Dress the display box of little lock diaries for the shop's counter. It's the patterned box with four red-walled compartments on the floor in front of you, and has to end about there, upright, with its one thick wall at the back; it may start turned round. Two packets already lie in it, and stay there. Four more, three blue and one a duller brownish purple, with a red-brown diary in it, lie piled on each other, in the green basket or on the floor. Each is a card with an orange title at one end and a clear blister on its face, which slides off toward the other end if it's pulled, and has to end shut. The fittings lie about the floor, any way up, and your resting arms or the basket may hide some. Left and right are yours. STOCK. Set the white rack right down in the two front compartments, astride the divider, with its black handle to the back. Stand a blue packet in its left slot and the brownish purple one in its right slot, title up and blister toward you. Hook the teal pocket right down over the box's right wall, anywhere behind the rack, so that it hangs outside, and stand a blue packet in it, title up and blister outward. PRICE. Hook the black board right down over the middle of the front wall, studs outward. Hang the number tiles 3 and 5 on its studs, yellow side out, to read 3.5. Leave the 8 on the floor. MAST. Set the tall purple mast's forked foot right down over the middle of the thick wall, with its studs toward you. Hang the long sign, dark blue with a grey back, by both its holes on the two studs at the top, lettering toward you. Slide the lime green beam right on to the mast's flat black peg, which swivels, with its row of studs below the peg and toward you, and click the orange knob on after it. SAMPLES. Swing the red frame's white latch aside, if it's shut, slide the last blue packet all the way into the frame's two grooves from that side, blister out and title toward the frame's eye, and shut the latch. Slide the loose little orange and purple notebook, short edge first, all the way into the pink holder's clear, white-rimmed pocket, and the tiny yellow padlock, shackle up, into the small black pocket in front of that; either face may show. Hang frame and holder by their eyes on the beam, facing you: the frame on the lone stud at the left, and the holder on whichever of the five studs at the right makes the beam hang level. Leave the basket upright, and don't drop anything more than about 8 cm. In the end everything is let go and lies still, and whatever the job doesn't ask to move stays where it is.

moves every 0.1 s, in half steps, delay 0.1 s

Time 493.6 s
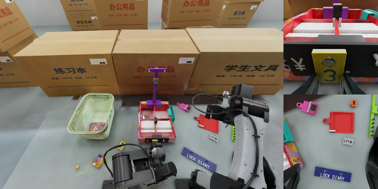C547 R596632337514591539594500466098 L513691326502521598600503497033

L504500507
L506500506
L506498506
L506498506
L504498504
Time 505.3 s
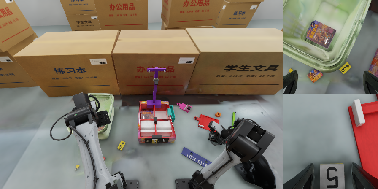C547 R615702344461589525555500583056 L435639330487589544594497534094

R490498493496498504466 L528506506507508510500
R483496486494498508466 L558512513516518518500
R483496486493498507482 L558512510516518518500
R493468493496500504490 L558504510523518523489
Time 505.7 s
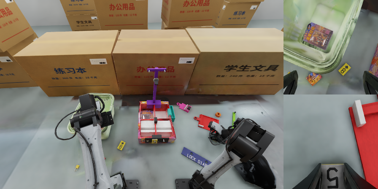C547 R614702344460588525555502583033 L443641332487587549597501524094

R501442501501500499490 L548496517527516527489
R493428513501508499490 L565504517527520530485
R483418523501518496490 L569500515527522530491
R455420523494530503490 L565494514528520528487
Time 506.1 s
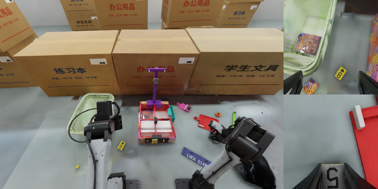C547 R613698344460588524557504582033 L454641334485578561599511509075

R434426518490538510490 L561492513528518528491
R443450509489534511490 L534494508521508521495
R441458503489536514490 L533492504520508520495
R436456504487540516490 L537492503518510521495
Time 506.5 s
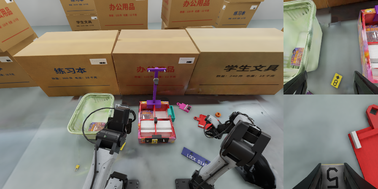C547 R604691347460588525568511573033 L464640336485570570597522498065

R442456504490534513490 L540496500517512520500
R439448513492534511490 L541496496517512520500
R438446511490536513490 L540494494520510520500
R435452506489534514490 L541494493518510518500
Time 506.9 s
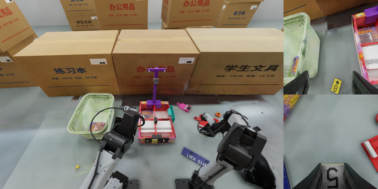C547 R593687347457587523577522560033 L475639336489563577594533487062

R429448506490534516490 L542496491518510518500
R428448504487534518490 L540496491521510518500
R425448502487534518490 L542498489521512518500
R422444502484532518490 L545500486520512517500
